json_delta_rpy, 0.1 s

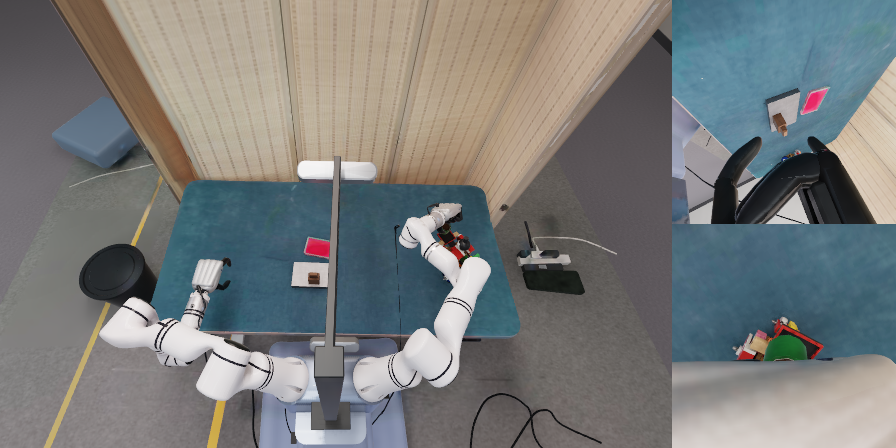R 522 -426 228, 2 -5 -100, 87 -49 4, 38, tips -26 93 125, -43 123 147, -35 73 84, -48 74 69, -61 80 56. L 349 352 213, 31 -64 -70, 90 -4 44, 46, tips 30 86 121, 52 128 139, 44 73 82, 57 75 69, 70 80 55. Camera -156 -2 1303, 54 -1 -84, -1 -100 1

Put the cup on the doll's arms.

{"right": {"position": {"x": 0.3, "y": -4.1, "z": -1.3}, "rotation": {"roll": 0.3, "pitch": -0.2, "yaw": -0.7}, "grip": 0.00}, "left": {"grip": 0.48}}
